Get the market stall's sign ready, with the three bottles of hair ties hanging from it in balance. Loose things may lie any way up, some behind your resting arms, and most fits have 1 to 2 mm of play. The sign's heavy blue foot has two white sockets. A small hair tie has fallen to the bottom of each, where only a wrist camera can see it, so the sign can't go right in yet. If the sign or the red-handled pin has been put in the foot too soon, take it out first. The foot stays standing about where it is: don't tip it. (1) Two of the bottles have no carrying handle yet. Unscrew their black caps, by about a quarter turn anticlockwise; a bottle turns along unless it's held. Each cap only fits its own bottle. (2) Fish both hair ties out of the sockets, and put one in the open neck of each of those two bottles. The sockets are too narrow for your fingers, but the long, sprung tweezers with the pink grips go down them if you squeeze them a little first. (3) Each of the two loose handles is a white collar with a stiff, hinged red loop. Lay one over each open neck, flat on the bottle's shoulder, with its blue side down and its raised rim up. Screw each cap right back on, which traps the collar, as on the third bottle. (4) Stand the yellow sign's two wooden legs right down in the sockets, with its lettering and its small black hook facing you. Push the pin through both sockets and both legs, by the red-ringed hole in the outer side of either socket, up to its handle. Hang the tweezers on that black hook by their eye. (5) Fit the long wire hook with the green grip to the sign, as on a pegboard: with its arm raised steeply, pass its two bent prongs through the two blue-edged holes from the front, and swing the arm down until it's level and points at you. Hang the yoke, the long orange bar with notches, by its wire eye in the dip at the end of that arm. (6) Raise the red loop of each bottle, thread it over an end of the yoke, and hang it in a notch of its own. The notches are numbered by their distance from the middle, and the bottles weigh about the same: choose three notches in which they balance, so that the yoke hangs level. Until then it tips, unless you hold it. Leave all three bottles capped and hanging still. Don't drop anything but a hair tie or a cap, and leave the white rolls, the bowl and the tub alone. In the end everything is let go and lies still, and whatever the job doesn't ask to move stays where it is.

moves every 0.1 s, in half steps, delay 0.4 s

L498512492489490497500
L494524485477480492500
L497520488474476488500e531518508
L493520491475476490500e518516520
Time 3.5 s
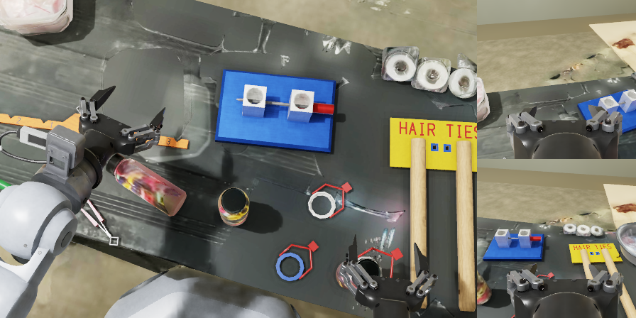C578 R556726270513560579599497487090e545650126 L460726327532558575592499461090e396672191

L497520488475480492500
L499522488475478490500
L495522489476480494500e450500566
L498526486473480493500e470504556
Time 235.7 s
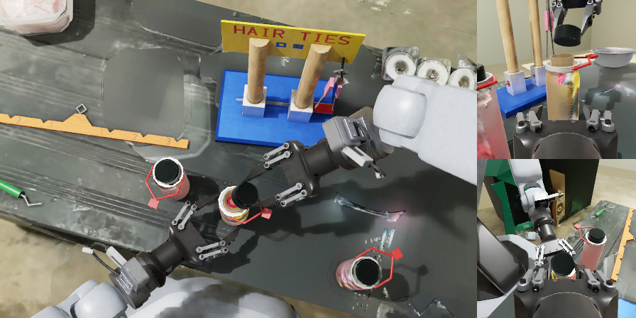C578 R502737288427563474467500594042e586615266 L498766288574526562564500423070e401678201

Re511518487 L504502499
R500498506
R501500504
hold
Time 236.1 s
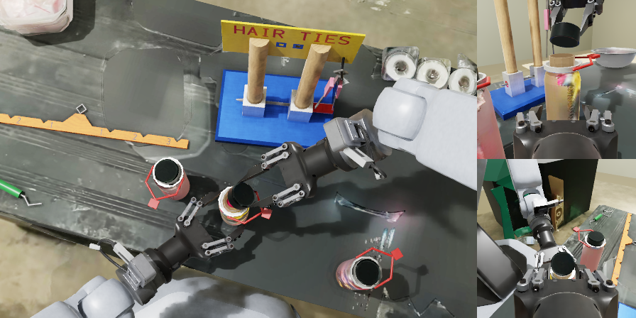C578 R501737288425560474467500594042e586619265 L501767290574526562564500423070e402679203

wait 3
R501500504
R499500504
R499506502
R498510501e506518490
R498512501e506524486
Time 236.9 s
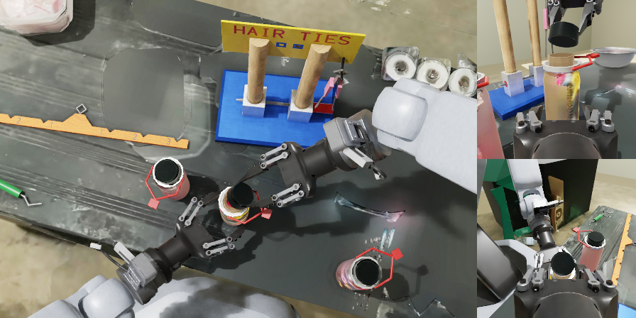C578 R501737288424560474467499594042e588621263 L501767289574526562564500423070e401679204

R499510502
R501512502
R500512500
R493506498501500496490
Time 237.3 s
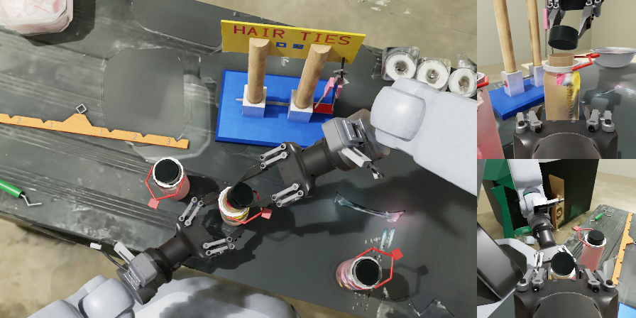C578 R501738288425560474467499594042e588623263 L501767289574526562564500423070e401679204

R489502497502500491490e507498494
R484496494504500491490e509494495
R482494495503500495490
R488496493505498488490
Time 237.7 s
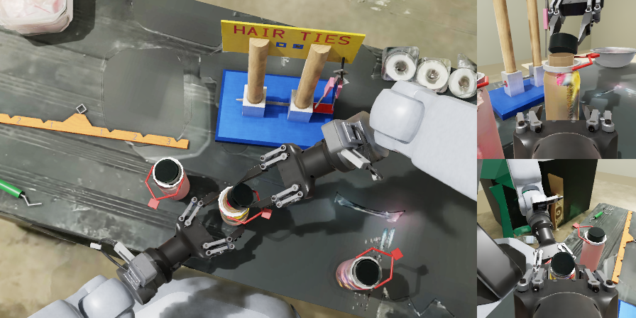C578 R501741289425561474467500595042e588625262 L501767289574526562564500423070e401679204

R493500498507500481490
R493498496507498479490
R494500493505498480490
R494500493507498481490
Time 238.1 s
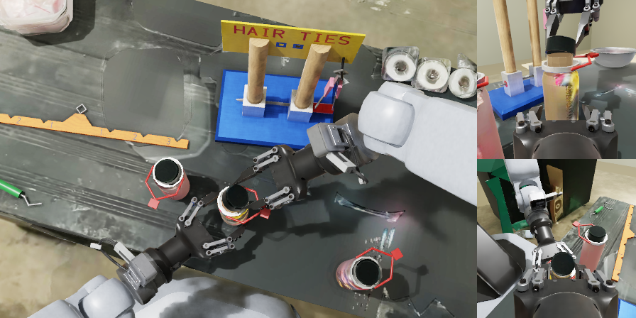C578 R499741288429567476468500595042e589623262 L501767289574526562564499423070e401679204

R498502492507498479490
R498502492507498479490
R496502495507498479490
R496502493507498479490
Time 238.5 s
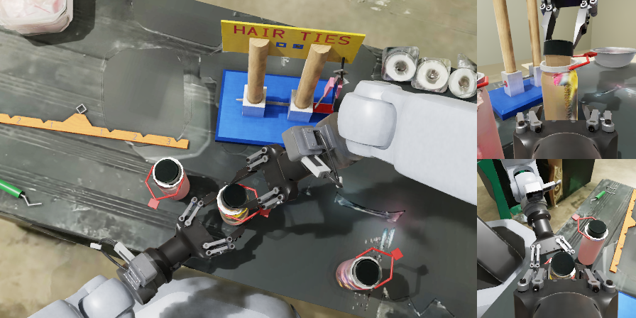C578 R498742289440577480468500595042e588617264 L501767289574526562564499423070e401679204

R492500494507498479490
R498504494503498489490
R503506497
R508514500
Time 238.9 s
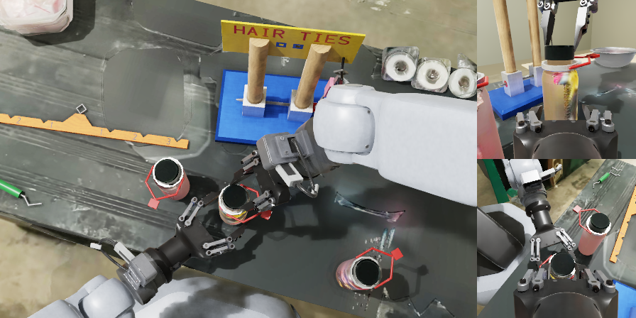C578 R498742288453587484468500595042e585613267 L501767289574526562564499423070e401679204

R504516501
R501516498
R500514500
R502516499
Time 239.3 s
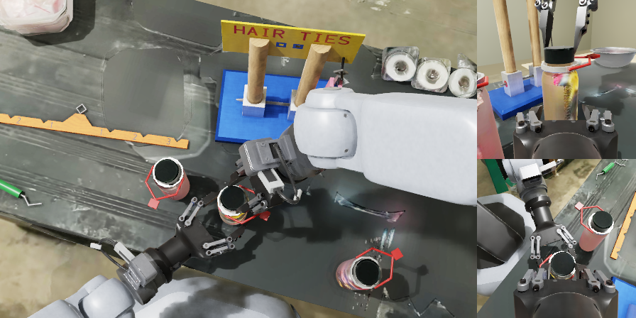C578 R497743288459590486467500594042e583611269 L501767289574526562564499423070e401679204

R500500500
R500500500500500500490
hold
hold
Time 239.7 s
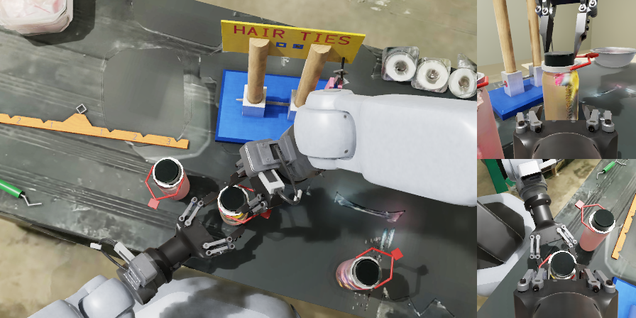C578 R497745288458590485467500594042e582612269 L501767289574526562564499423070e401679204

hold
hold
R504502499
R507502496501500498490 L499500502
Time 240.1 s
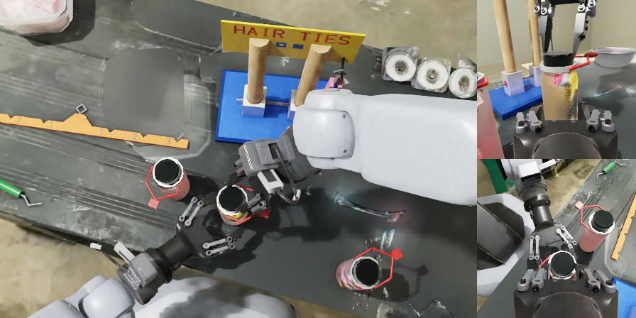C578 R496745288458590485467500594042e582612269 L501767289574526562564499423070e401679204

R507502496 L499500502500500500460
R505502496 L500500500500500500460
R504502499 L500500500500500500460
R504502499 L502500499500502500460
R504502499 L502500499500502500460
R504502499 L502500499500502500460
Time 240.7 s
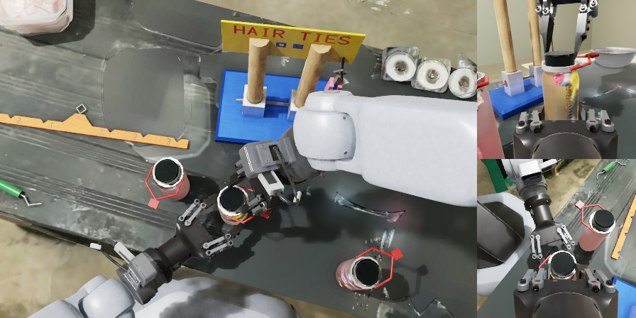C578 R497745288458590486467499594042e582612269 L501767290574526562564499423055e401679204

R504502499
R504502499
hold
hold
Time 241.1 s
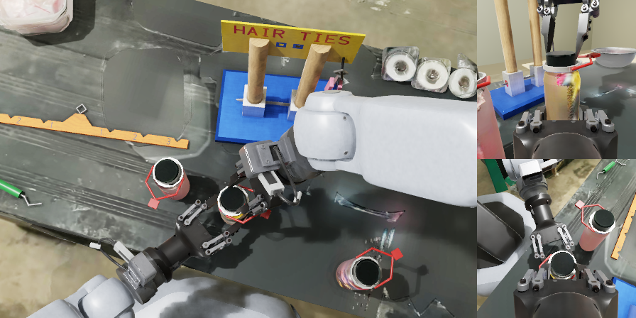C578 R497745288458590486467499594042e582612269 L501767290574526562564499423052e401679204

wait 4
R501502498500514500490
R501502498500526500490
R501502498500532500490
R499502496500532500490
R499502496500532500490
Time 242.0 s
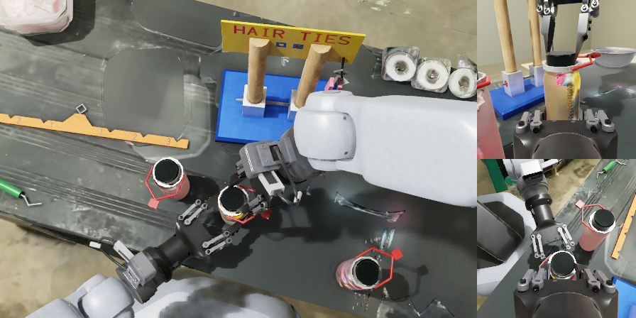C578 R497745288458590487469499595042e583612269 L501767290574526561564499423051e401679204

R499502496500532500490
R499502496498532501490
R499502496498532501490
R499502496500532500490
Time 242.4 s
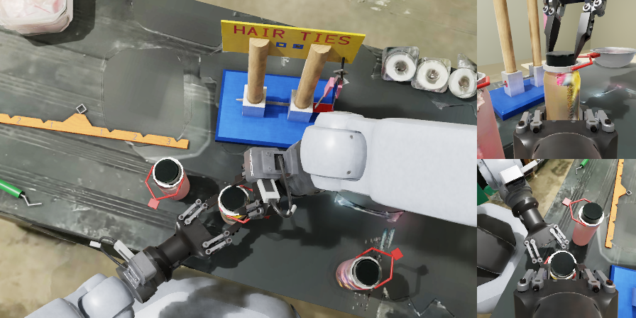C578 R497745288456590496490499600042e589615264 L501767290574526561564499423051e401679204

R499502496500532500490
R499500496500532500490
R500500500500500500490
R500500500500500500490
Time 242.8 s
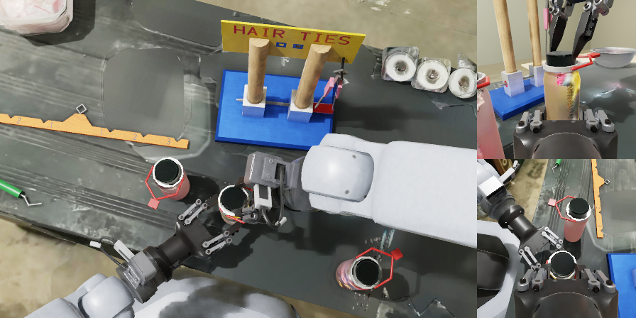C578 R497745288457590506514500599042e593618259 L501767290574526561564499423051e401679204

R503502503499508498490
R501500502500506500490
hold
R501500502500514500490
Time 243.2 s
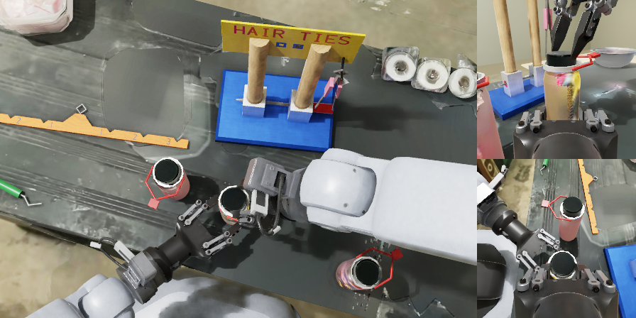C578 R497745288458590511524499597042e596621256 L501767290574526561564499423052e401679204

R501500502500528500490
R501500502500532500490
R501500502500530500490e502512493
R500500500500530500490e499506498
